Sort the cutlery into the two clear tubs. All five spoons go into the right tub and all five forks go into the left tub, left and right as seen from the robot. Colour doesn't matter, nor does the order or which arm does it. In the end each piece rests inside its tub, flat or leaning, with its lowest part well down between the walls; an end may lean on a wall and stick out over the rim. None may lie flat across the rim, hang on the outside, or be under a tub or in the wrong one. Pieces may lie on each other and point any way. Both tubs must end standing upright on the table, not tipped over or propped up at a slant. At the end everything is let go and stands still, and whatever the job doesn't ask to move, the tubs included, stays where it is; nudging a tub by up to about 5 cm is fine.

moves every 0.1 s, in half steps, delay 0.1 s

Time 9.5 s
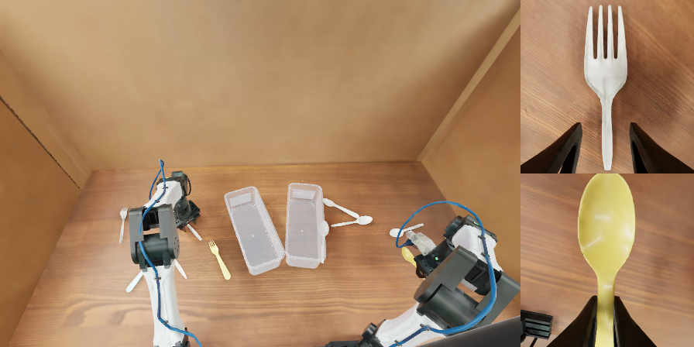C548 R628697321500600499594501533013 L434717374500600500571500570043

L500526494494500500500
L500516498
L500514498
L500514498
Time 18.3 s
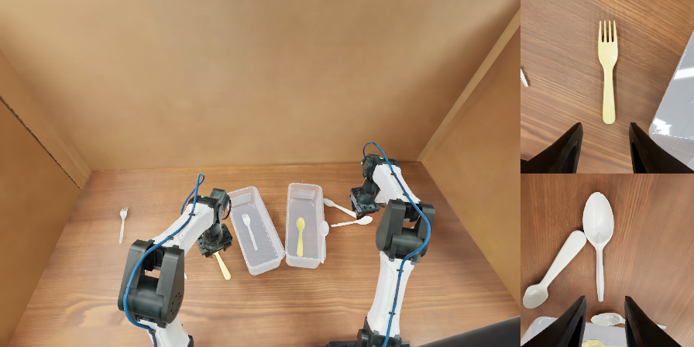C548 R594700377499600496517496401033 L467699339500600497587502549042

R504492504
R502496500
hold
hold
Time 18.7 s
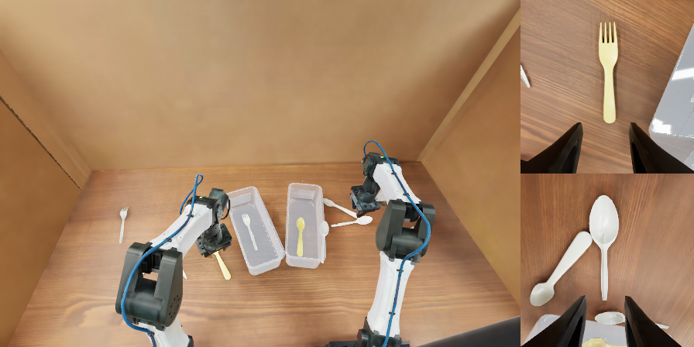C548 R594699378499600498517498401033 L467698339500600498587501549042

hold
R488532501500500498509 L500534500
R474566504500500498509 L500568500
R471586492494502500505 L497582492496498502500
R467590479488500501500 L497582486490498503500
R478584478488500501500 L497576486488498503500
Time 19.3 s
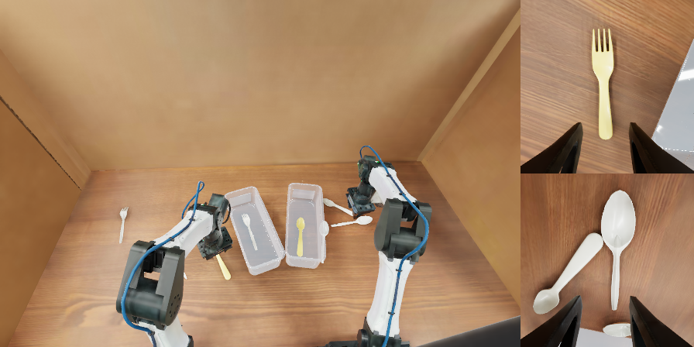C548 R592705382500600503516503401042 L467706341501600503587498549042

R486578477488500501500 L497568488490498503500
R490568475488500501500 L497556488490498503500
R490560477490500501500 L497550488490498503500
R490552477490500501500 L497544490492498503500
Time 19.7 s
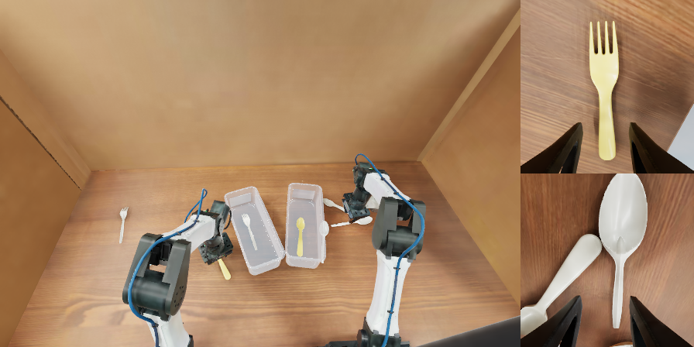C548 R591713382500600502516502401042 L467714340501600501587498549042

R490548477490500501500 L497540490492498501500
R490544477490500501500 L497536488492498503500
R490542477490500501500 L497534488492498503500
R490538475490500501500 L497528488490498503500
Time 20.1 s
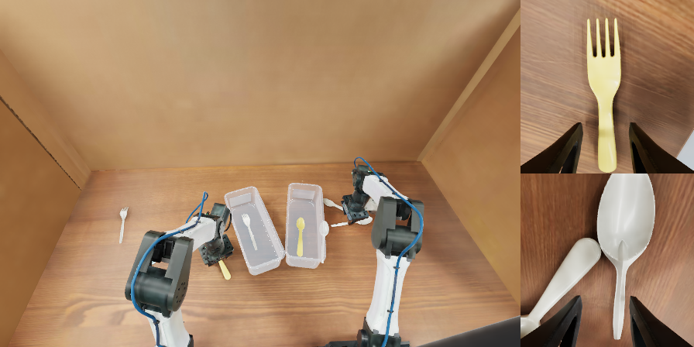C548 R591716382500600502516502401042 L467717340501600502587498549042

R490534475490500501500 L499524490492498503500
R490532477490500501500 L499522490492498501500
R490530479490500501500 L499520490492498501500
R490530479490500501500 L499520490492498501500
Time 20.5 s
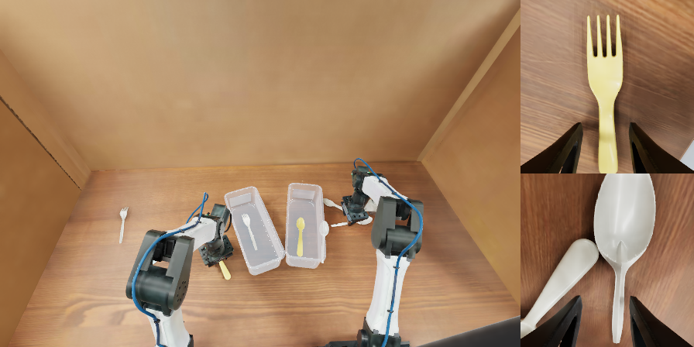C548 R591718381500600502515502401042 L467718340501600501587499549042

R491524481492498501500 L499520492492498501500
R493514487 L499516492494498502500
R495512490 L500508496
R495512490 L498508496
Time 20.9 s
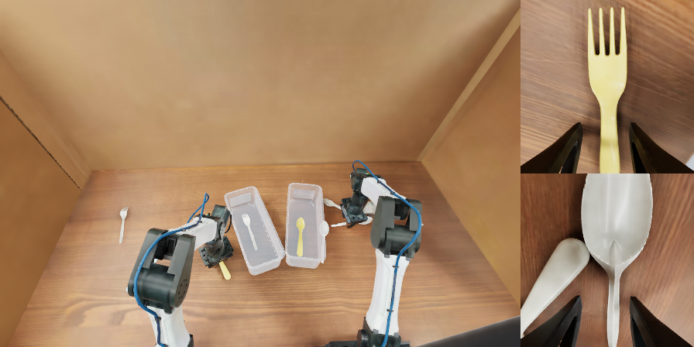C548 R591719380500600500515500401042 L467719339501600499587500549042

R495512490496498502460 L498508496496498502460
R495512490496498502460 L500508496496498502460
R495512484492498501482 L496510494496498504483
R497512484492500501493 L496508496496498504488
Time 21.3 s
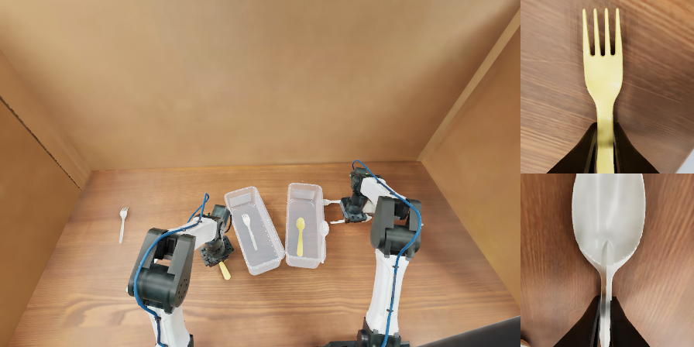C548 R590719381500600502515502401008 L467719340501600500587499549013

R497512484492500501493 L496508496496498504488
R497512484492500501493 L496508496496498504488
R493472483492500501493 L496470496
R487434483492500501493 L496432498
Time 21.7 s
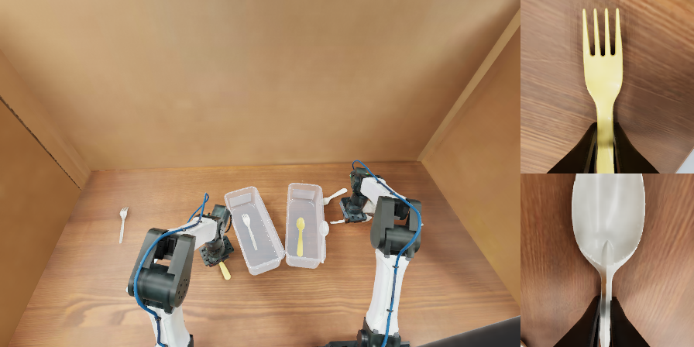C548 R590719381500600500515500401008 L467719339501600498587500550013

R470382494 L499380508
R458334523514500499493 L507336537516500497490
R469354536522500498493 L509362545524500496490
R485390539526502496493 L509414541524500496490
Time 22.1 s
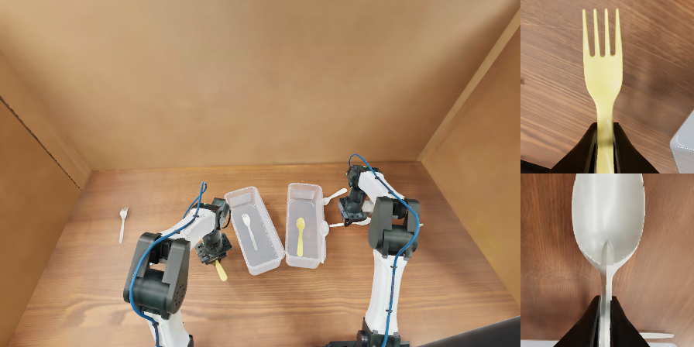C548 R584707375499599489517490402008 L466702337499600492587505550013

R502430528520504498493 L504460520514500497490
R505450516514504499493 L503472512510500499490
R505452516514502499493 L503472512510500499490
R505452516514502499493 L503472512510500499490
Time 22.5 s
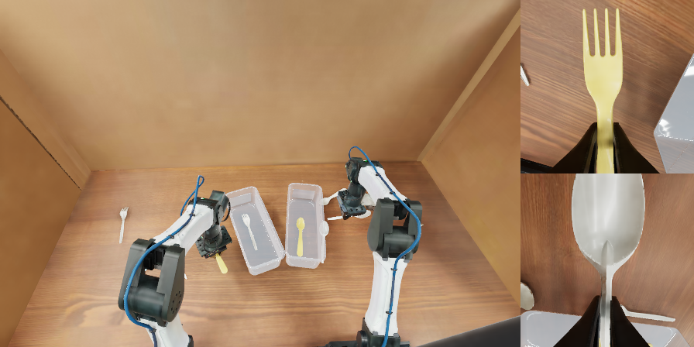C548 R583704376499600492516493402008 L466701338499600494587503550013

R505454516514502499493 L503472512510500499490
R505462514512500499493 L503476512508500499490
R504478506 L503486508
R502496500 L502496502
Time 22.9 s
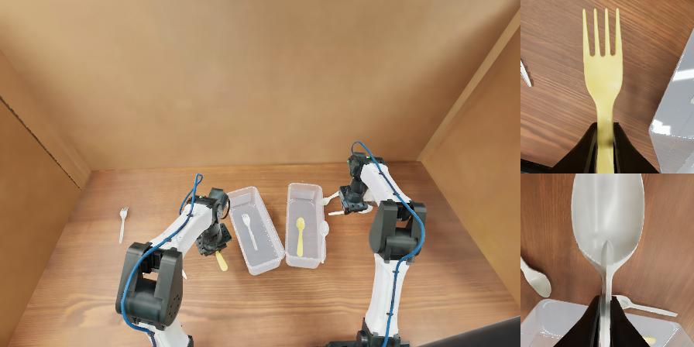C548 R584698379500600499516499401008 L467698339500600498587501550013

R502506498
R502506498
R502506498
R500506498
R500506498
R500506498
R500506498
R500506498
R500506498
R500504498
R500504498
R500504498
R500504498
R500504498
R500504498
R494464498498474500493 L527480512500504500490
R488422497498446500493 L552458524500508500490
R449422512504422500493 L581444544504512498490
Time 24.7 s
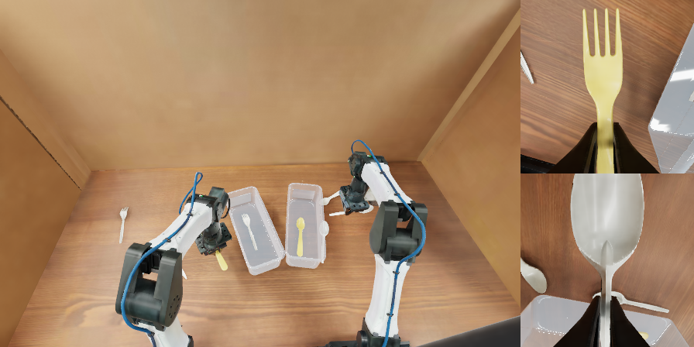C548 R583692376499600494525495403008 L469693340500600498587501549013

R408448523510408501493 L596450550500514500490
R369484512504400502493 L607478548496514502490
R359496507502398502493 L614498553496514502490
R363502505500402502493 L601544548496512502490
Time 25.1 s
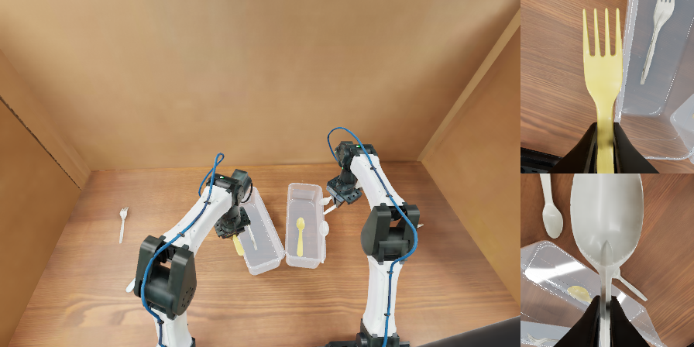C548 R569685378501600498562498422008 L484683348500600501591499541013

R367508504498402502493 L585580541494512502490
R391546506498404502493 L554616522492508503490
R415580505500402502493 L537632517494506502490
R456618503498428500493 L518624499492504503490
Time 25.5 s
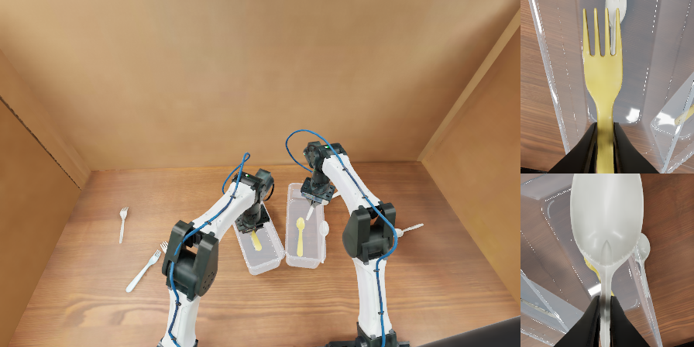C548 R549687379501600500592499462008 L497692355501600502594498535013

R483646489490450497493 L507618485488502505490
R495626484490474497493 L505596482488502505490
R497600484490484499493 L505578482488502505490
R495566488492492499493 L505564484490502505490
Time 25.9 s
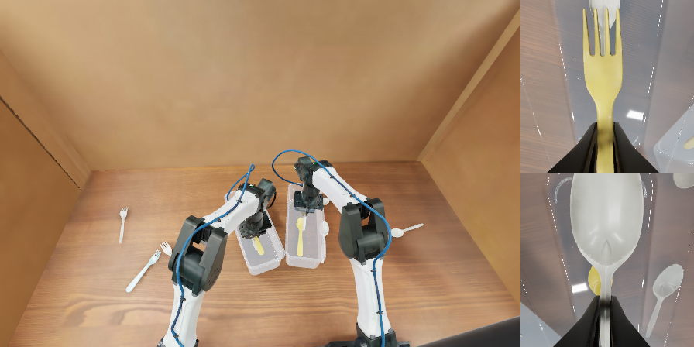C548 R546706379501600500599499486008 L498705356501600502594498535013

R495548492494496500493 L505560484490502505490
R495538492494498500521 L501554482490502505516
R495532492494498500521 L499550482490502505516
R495528492496498500515 L499546482490502505513
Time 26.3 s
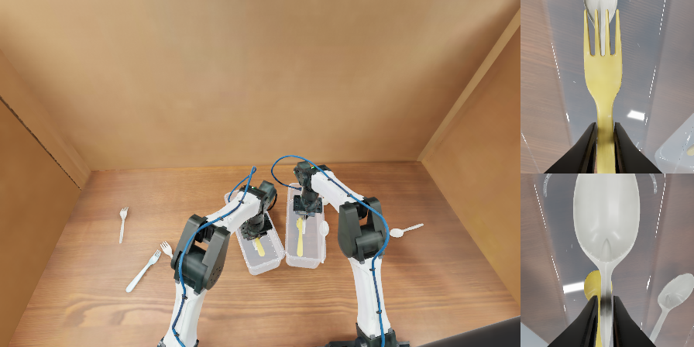C548 R545709379501600500599499487028 L499707356501600502594498535027

R495526492 L499544482490502503500
R495526490 L499544482490502503500
R495522492 L499536484490502503500
R497492492 L501478490494502502514
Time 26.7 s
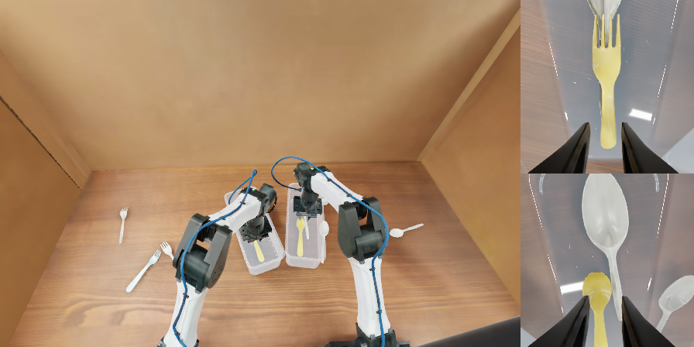C548 R546710379501600500599499488028 L499711355500600499594501534028

R501458492 L502420496498500500514
R504422494 L506366506504500496507
R503388508506500504500 L512332525513500491500
R507368517511500513500 L479334518517494491500
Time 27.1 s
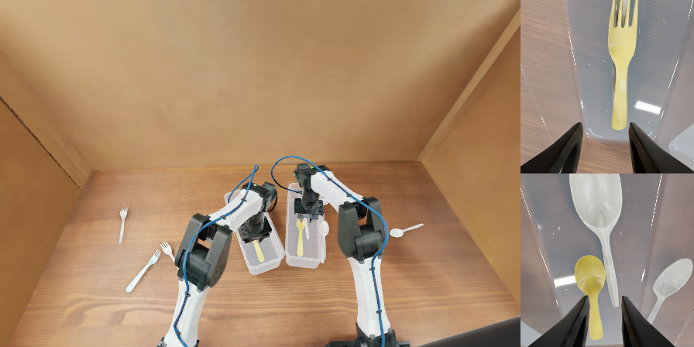C548 R547708374503600492599496488028 L497703351495599490594508534042

R513358517512502521500 L443344512519490489500
R526358506510502531500 L396388498517484491500
R536356501509504539500 L364422499517480491500
R553380488509504543500 L347458482510482495500
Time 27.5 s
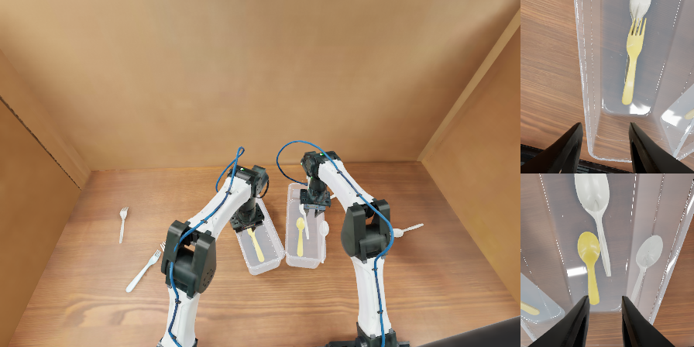C548 R552691373495599487599503487028 L484684351498600494590504542042

R562406479511502545500 L349478476506484496500
R565450467507500545500 L354496475506486496500
R564490455501498544500 L356506475508488497500
R551526460499496544500 L360520473508490499500
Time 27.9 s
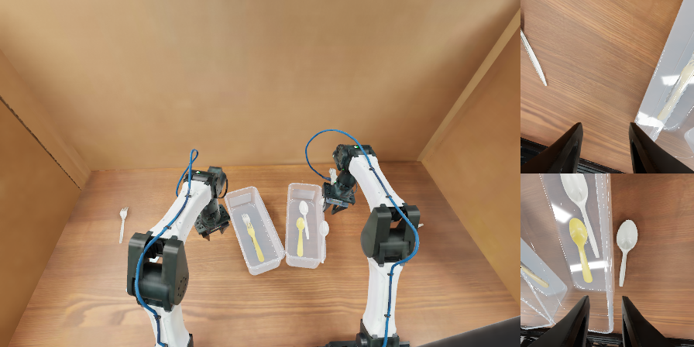C548 R563685369479597487597519483028 L462686348499600494585504553042

R541544467501496544500 L364528471508490499500
R526542476503496542500 L368534472506490498500
R517542483505498540500 L370536472506490500500
R509534493505498535500 L391524480508494501500
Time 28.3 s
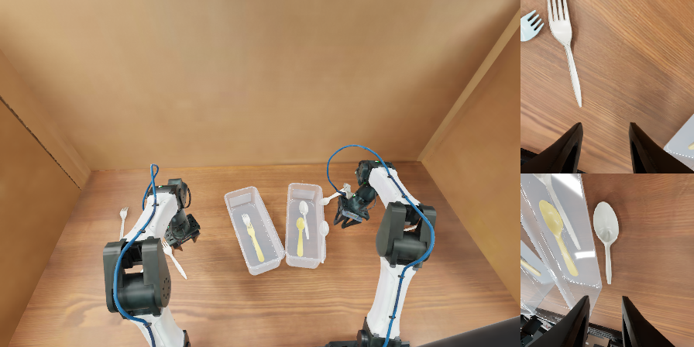C548 R572695363461591483592535481028 L440695343501600495578503563042

R505534492502498530500 L415516481506498500500
R498520498502498522500 L451502490
R494508502503500516500 L474496494
R494496506505502510500 L488494499
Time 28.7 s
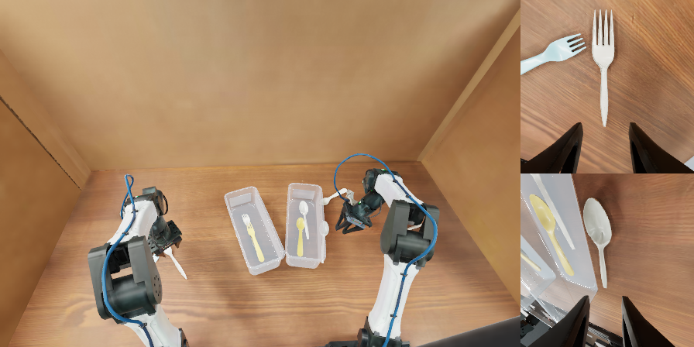C548 R574701361452586482588545482028 L428699341501600496575501566042

R496496504503502508500 L490494499
R496496504501504508500 L490494499
R496494504501504508500 L490494499
R498496502502504506500 L492494499
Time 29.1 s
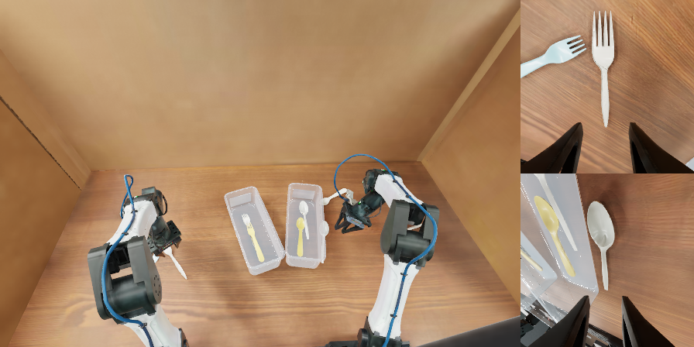C548 R573701362450585483586547483028 L427699341501600497576501565042

L496494500
L498494500
L500494500
L500494502
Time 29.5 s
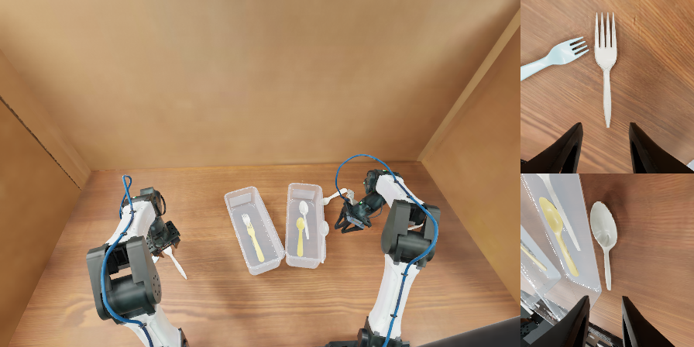C548 R573700362448584484585549482028 L426699340501600497576501565042

L500494502
L500494502
L500494502
L500494502
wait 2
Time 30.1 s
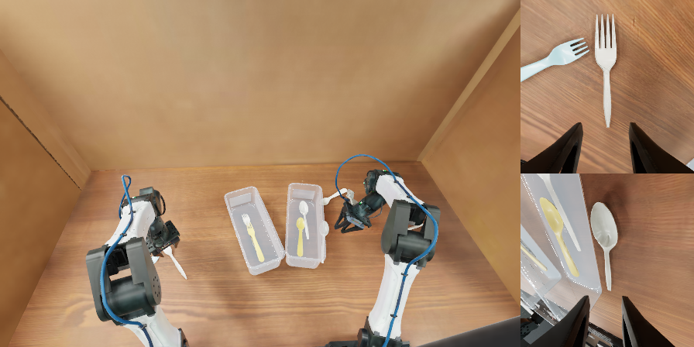C548 R573701362448584484585549482028 L426698341501600497576501565042

hold
R479526492500498500500 L500534498
R455556484500496500500 L500568496
R446560478 L501584486496498498500
R438548477496496500500 L503582482492498497500
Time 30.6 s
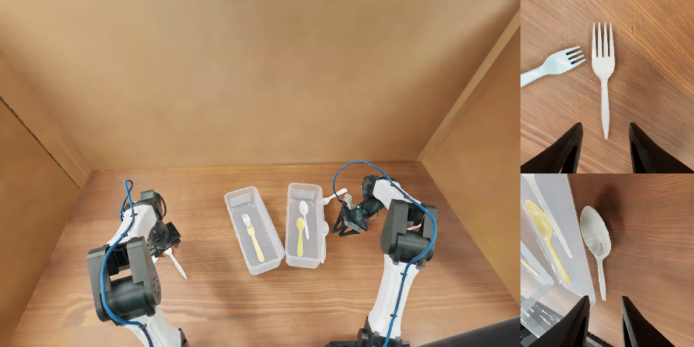C548 R570709360449584484586549484028 L426705342499600502576499565042

R449534486 L503576484490498497500
R459526489 L505572482488498497500
R469518492 L505562484488498497500
R470516494 L505554484488498497500
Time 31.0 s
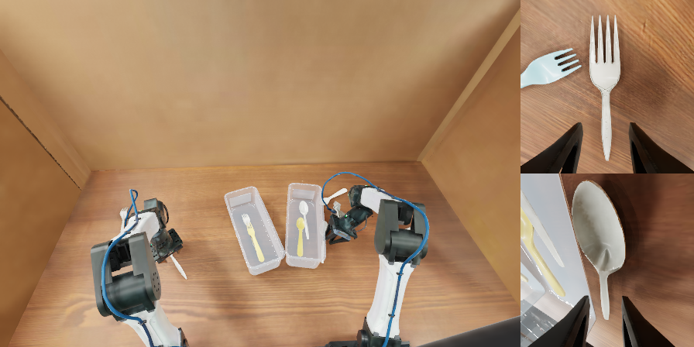C548 R564716358449584483586549485028 L426713341499600502576499565042

R474512496 L505548486490498495500
R476510496 L505544486490498497500
R478512494 L505542486490498497500
R479516492 L505538486490498497500
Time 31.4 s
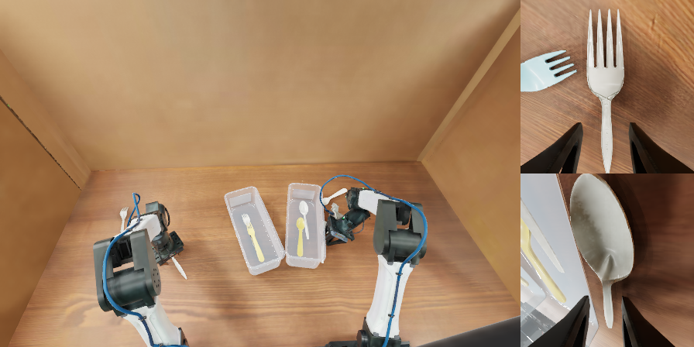C548 R562717358448584484585550483028 L425716341499600502576499565042

R481516490 L507534487490500497500
R483516489496496498500 L507528487490500497500
R485516489496494498500 L507526487490500497500
R485516489494494498500 L507526487490498497500
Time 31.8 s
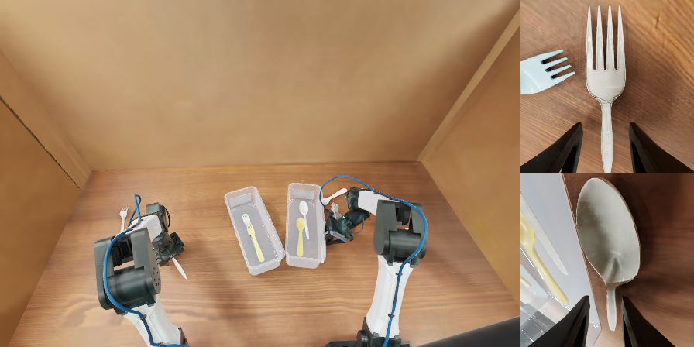C548 R562717358447584485585550483028 L426717341500600502576499565042

R487516489494496496500 L507526487490498497500
R487516489494496496500 L505520488492500497500
R487516489494496496500 L504510494
R487516489494494496500 L502508496
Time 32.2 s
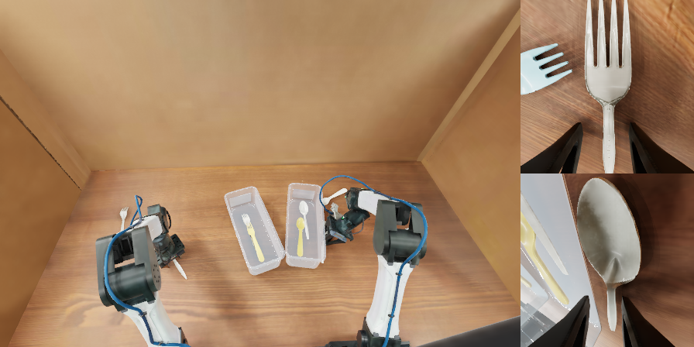C548 R562717358447584485585551483028 L426719340500600499576500565042

R487516489494494496500 L502508496
R487516489496494496472 L502508496498500498460
R487516489494496496472 L502508496496500498460
R489512489494496498492 L500508494496500500483
R495510492496498498495 L501508492496500502492
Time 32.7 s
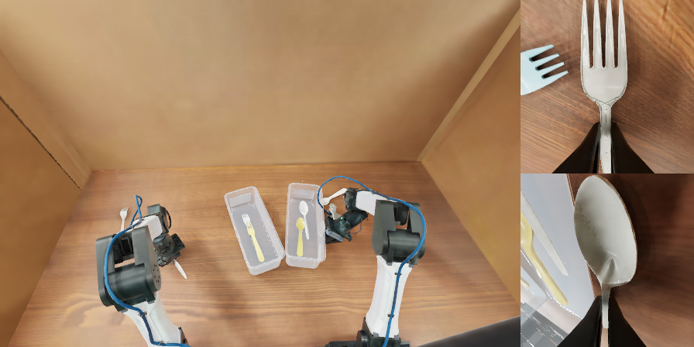C548 R560718358448584485585550485005 L426719340501600500576499565009

R498512494496500498495 L501508492496500502492
R498510494496500498495 L501508492496500502492
R514478501 L504470494
R531446510 L508432495
R541404539 L521380512
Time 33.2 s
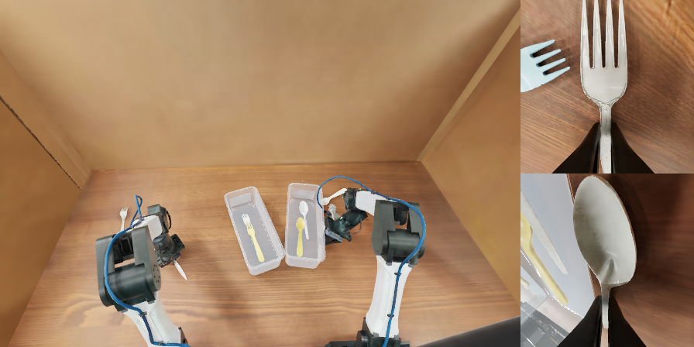C548 R560716355449583478586548482005 L427718336503600493576502565009

R548370578512500499495 L531334544514498505492
R541402571518500499495 L523358562525498508492
R527450546516500501495 L510408553525498508492
R515484517508500501495 L502454526516496505492
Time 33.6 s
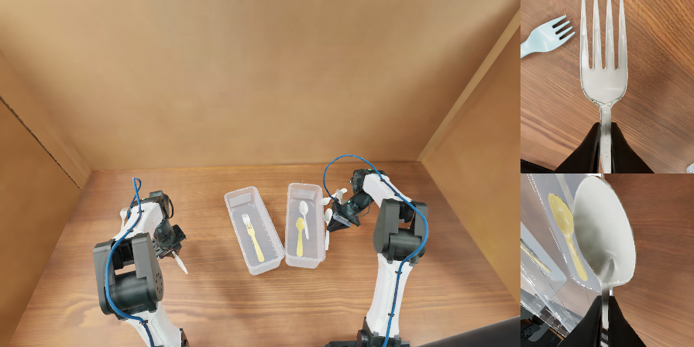C548 R565702363449584480586548483005 L431702339502600493576503565009

R513488513506500502495 L503468516510498503492
R513482515508500501495 L503468518512500503492
R513482515508500501495 L503468518512500503492
R509484513508502501495 L501470518512500503492
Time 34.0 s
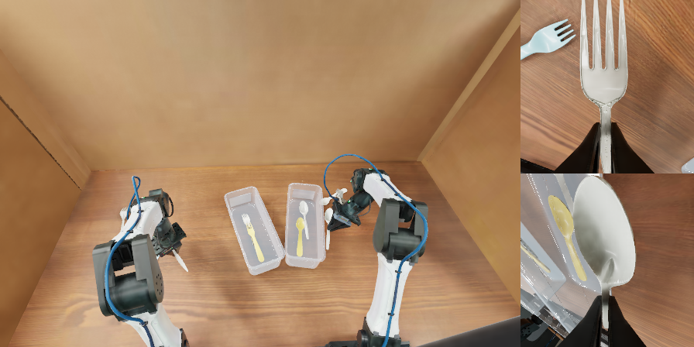C548 R566702363450584480586548484005 L431701340502600494575503566009

R505488508 L501474514510500503492
R502490504 L499482508
R500490504 L500494502
R500490504
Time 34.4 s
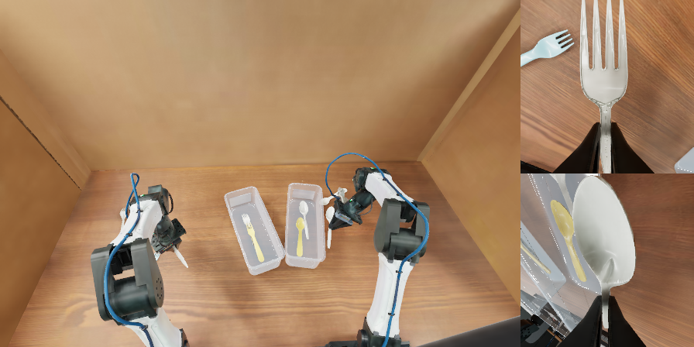C548 R567701364449584482586548484005 L431698342501600499575500566009

R500490504
R500492504
R500492504
R500492504
R498492504
R498492504
R500494502
R500494502
R500496502
hold
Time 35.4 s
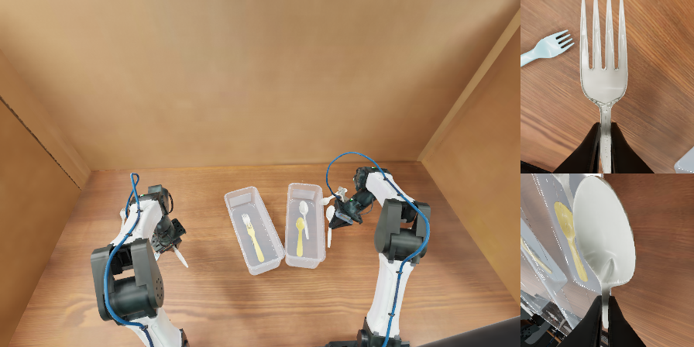C548 R567700365449584483586549484005 L431698342501600499575500566009

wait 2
R498472500499498486496 L539484509500506500492
R498442500500498472495 L581468520500512500492
R490418499501498458495 L620452535502518500492
R476412498502498448495 L631446542504516498492
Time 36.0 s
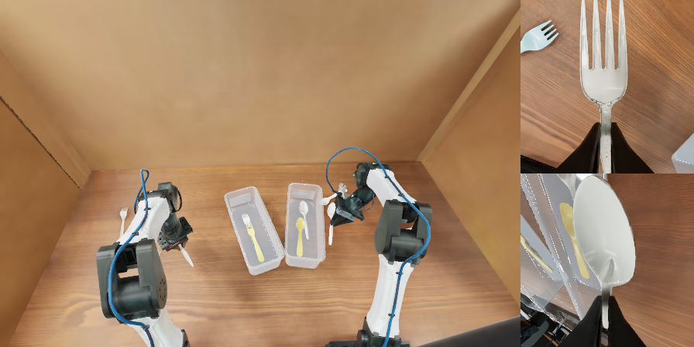C548 R566692366457589484590542486005 L442693344500600497581501559009

R456438497500500444495 L635454543502514498492
R442468496499502440495 L637470541498512498492
R440516493497504440495 L641496539494512500492
R446550494497506438495 L644514537492512499492
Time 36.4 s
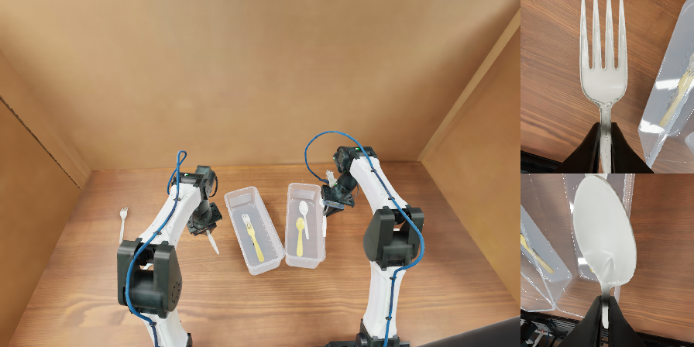C548 R556682366477596487597522492005 L463684351500600502587499549009

R468586496496510442495 L644524537492512499492
R482614497494510445495 L644528537494512500492
R499640486485510459496 L622568531494514502492
R506652480482510469495 L600606526492514501492
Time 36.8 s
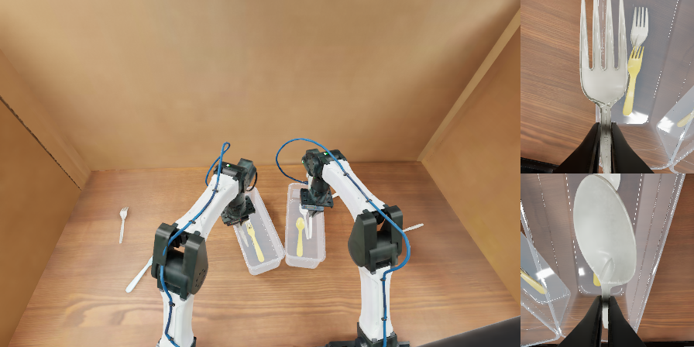C548 R546690368500600493600500492005 L490685358500600502593499537009

R510634477482508477496 L555636512490508503492
R510612473483504481496 L524646504492502501492
R508590473485502485496 L499624488488498503492
R508578473485500485495 L492606477484498505492
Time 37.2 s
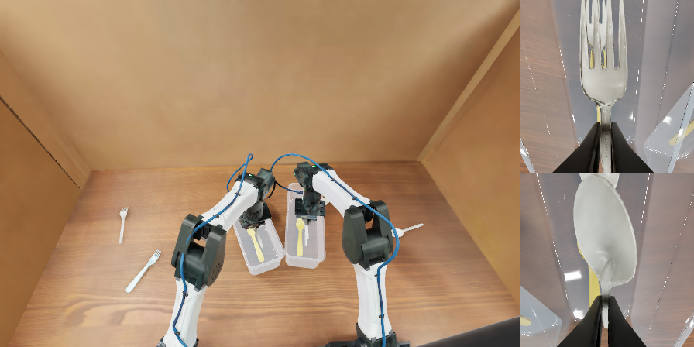C548 R546703368503600492599496489005 L498701362501600504594497533009

R508570473485500487496 L492582479486498505492
R508568471483500487495 L493568481488498503492
R508562469483500487524 L493556481488498503520
R508558471483500487524 L493550481488498505520
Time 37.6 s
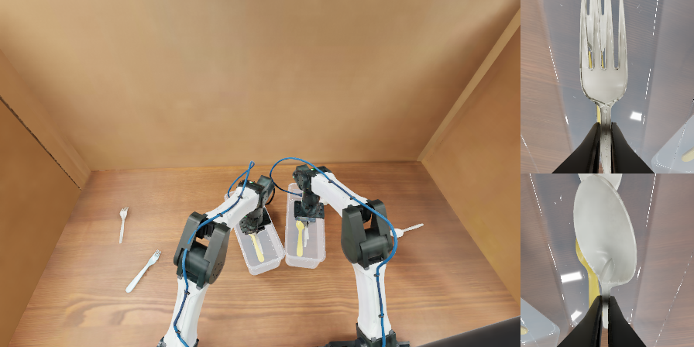C548 R545705368503600492599496489012 L498707362501600503594498533013

R508554471485500487516 L493548481488498505515
R508552473485500487500 L493546481488498505500
R508552473485500487500 L493546481488498503500
R508552473485500487500 L493546481488498503500
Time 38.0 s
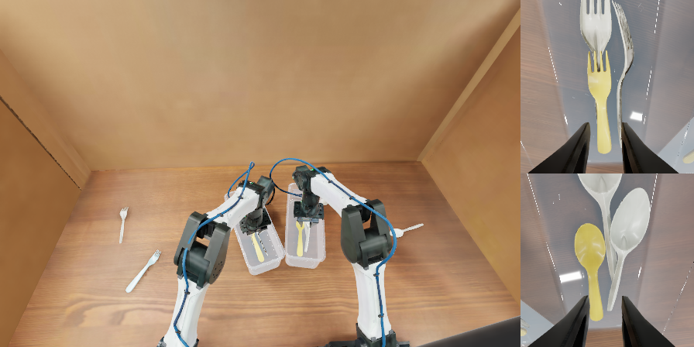C548 R545706368504600491599495488028 L498707361501600503594498533028

R508514475487500489506 L493490483490498503514
R507466485493500491506 L497424490494500502514
R504416498 L504358504500510498507
R498384520508500501500 L514320525511522491500
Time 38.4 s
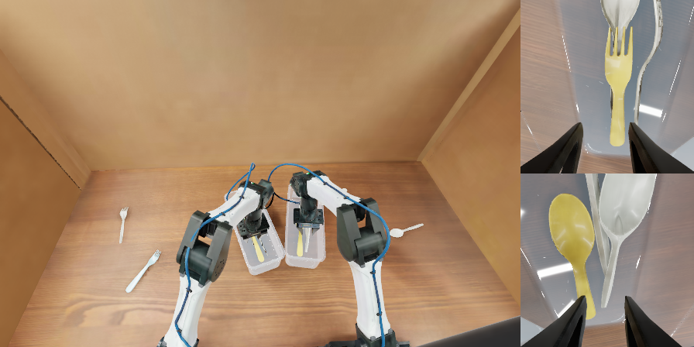C548 R547707362510597480599487490033 L496703356495600492594507533041

R499370534520508502500 L471344514515534489500
R505368537526516502500 L426384494515546489500
R524376550532530500500 L374428468507552492500
R541376563538540499500 L341446458506554494500
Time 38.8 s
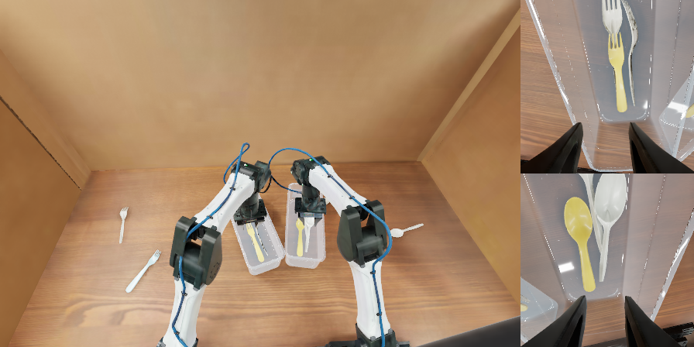C548 R547692366510598484598487484033 L487686356498600495598503518041

R562404579542548499500 L335462453506558494500
R579434588540554497500 L341470454506562494500
R583470589536554499500 L343478452506566496500
R581494593536554499500 L345486454508568497500
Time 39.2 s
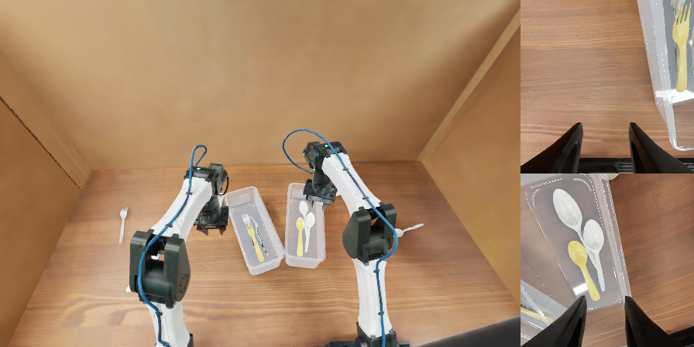C548 R555682376509600499592491462033 L462684348499600494600501500041

R578524584528552500500 L347504452508568497500
R576538578524552502500 L349518452508570497500
R575548572522552504500 L351530450506566498500
R575554566520552506500 L353532451506560498500
